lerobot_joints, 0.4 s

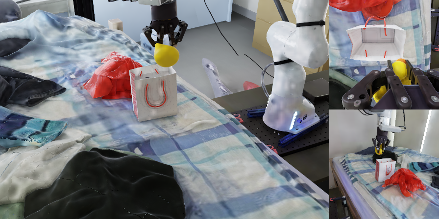R joints 2 -11 -5 -113 3 100 -90, 490 -21 229, -5 5 -100, -99 9 5, 29. Camera 921 942 735, -33 -76 -56, -92 40 1
{"j1.pos": 1.9, "j2.pos": -10.7, "j3.pos": -5.5, "j4.pos": -113.2, "j5.pos": 2.6, "j6.pos": 100.0, "j7.pos": -90.0, "grip.pos": 33}

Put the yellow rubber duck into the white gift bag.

{"j1.pos": 0.0, "j2.pos": -8.5, "j3.pos": -12.1, "j4.pos": -111.9, "j5.pos": 14.1, "j6.pos": 99.4, "j7.pos": -104.7, "grip.pos": 0}
